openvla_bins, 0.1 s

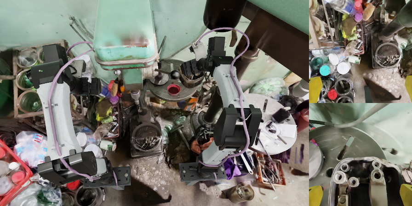R 181 -183 830, -32 -20 93, 90 -37 23, 87. L -279 -54 683, -2 7 100, 100 -6 2, 94. Camera 1245, 0 -52 -85

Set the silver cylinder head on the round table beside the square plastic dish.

128 130 130 128 128 128 238 128 128 128 128 128 128 255
